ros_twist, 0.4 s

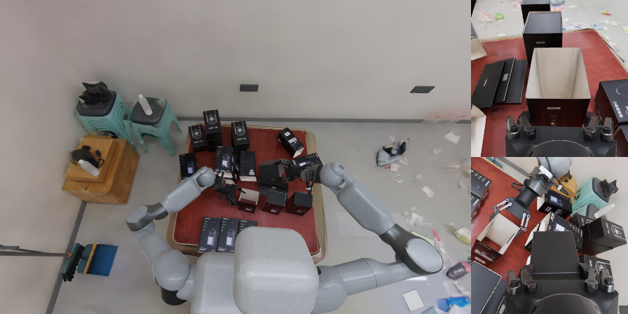R 494 -142 356, 33 62 -71, 81 20 55, 67. L 420 -8 113, -13 -74 -66, -98 18 0, 74. Camera 10 46 1368, 48 0 -88, 5 -100 2

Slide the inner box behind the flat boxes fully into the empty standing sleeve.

right_twist: {linear: {x: -0.157, y: 0.123, z: 0.062}, angular: {x: 0.99, y: 0.55, z: -0.37}}
right_gripper: {position: 0.027}
left_twist: {linear: {x: 0.000, y: 0.000, z: 0.000}, angular: {x: 0.00, y: 0.00, z: 0.00}}
left_gripper: {position: 0.033}
